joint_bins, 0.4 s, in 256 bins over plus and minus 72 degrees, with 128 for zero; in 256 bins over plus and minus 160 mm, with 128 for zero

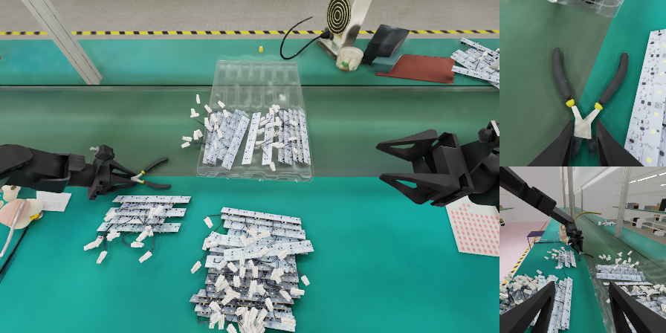R joints 1 39 -1 -99 -62 73 23, 404 -188 239, 19 98 0, 98 -19 0, 56. L joints 36 -61 -69 68 28 -48 12, 483 352 15, 25 -67 -70, -94 -35 0, 23. Torso joints 59. Base. Camera 217 26 544, 50 1 -87, 1 -100 -1

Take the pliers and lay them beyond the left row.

128 128 129 128 128 128 128 144 128 128 128 128 128 128 128 90 128 128 128 128
